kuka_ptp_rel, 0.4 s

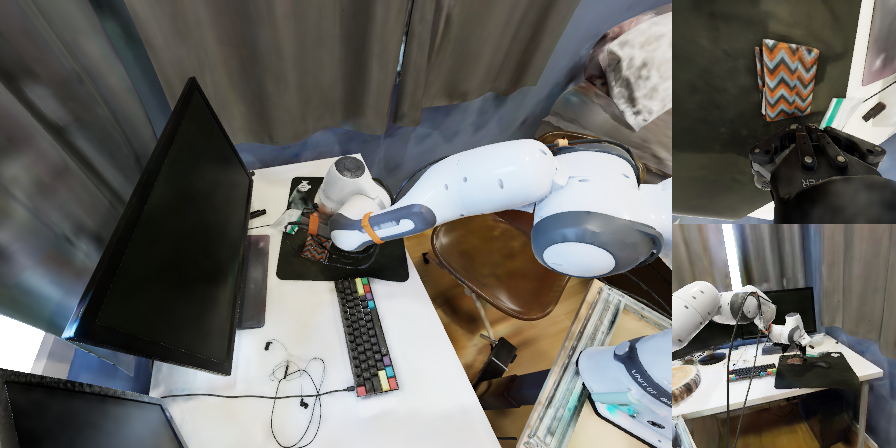R joints 16 60 -4 -73 4 154 71, 803 185 20, 33 7 -94, 80 51 32, 0. Camera 378 518 746, 43 -43 -79, -71 -71 0

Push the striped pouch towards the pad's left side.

PTP_REL {A1 4.27, A2 -2.98, A3 -1.42, A4 -6.22, A5 -0.05, A6 3.02, A7 3.35}
